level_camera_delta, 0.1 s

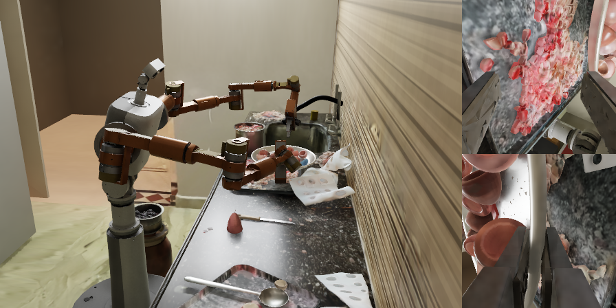R 207 697 1731, 11 57 82, -3 82 -57, 5. L 289 671 2156, -20 61 -76, -15 -79 -59, 41. Camera 817, 0 34 94, 100 0 0

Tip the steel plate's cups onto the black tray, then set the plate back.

R499503548500503499495 L498502499500500500501
